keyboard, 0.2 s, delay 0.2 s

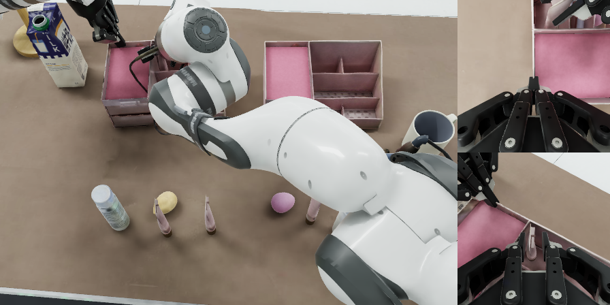R -182 741 711, -38 71 60, 84 0 54, 25. L -281 749 737, 26 97 1, 3 0 -100, 3. Camera 863, -3 86 50, 100 4 0

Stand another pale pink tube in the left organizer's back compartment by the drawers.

R> a1 r28 z6 L> x3
